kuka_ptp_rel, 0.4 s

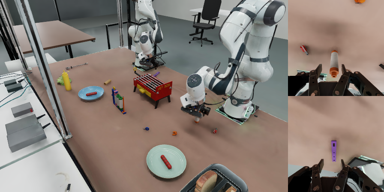R joints 28 -5 31 -152 23 122 21, 94 -233 109, -46 -19 -87, 38 -92 0, 53. L joints -16 2 6 -148 -15 121 -14, 294 425 93, -48 -11 -87, 25 -97 -1, 58. Camera 1126 908 806, -53 -65 -55, -78 63 0

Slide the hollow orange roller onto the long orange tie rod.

R: GRIP(52.2)
L: PTP_REL {A1 -0.10, A2 -0.08, A3 0.02, A4 0.02, A5 0.29, A6 -0.13, A7 0.01}
L: GRIP(57.9)
